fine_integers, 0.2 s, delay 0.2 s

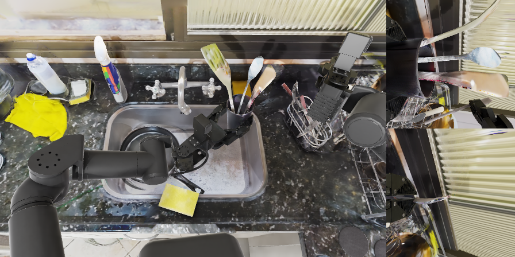R 587 -442 474, 75 -54 -39, -53 -84 13, 6. L 516 -178 337, 64 -76 -2, -76 -64 11, 73. Camera 124 -2 1015, 44 -2 -90, -2 -100 1
58657,-44168,47444,22556,-5530,14339,637,51551,-17780,33654,17346,-6952,16161,7300

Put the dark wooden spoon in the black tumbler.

57540,-41673,48857,22749,-4972,14968,0,51536,-17788,33655,17322,-6962,16184,5028
